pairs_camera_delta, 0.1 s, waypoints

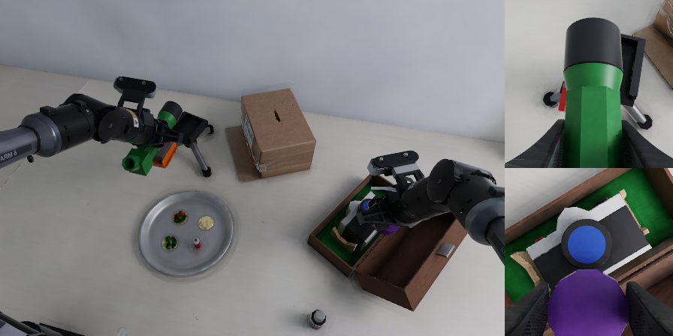R 257 91 653, -8 32 95, 97 -19 14, 54. L -202 -75 726, 17 1 98, 96 21 -17, 36. Camera 688, 0 -60 -80

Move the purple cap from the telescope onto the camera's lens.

R: position x=-9 y=-23 z=+21 rotation rx=+1.2 ry=-1.2 rz=-1.4 grip=-7 | L: position x=-1 y=+0 z=+0 rotation rx=+0.0 ry=+0.1 rz=-0.1 grip=-36
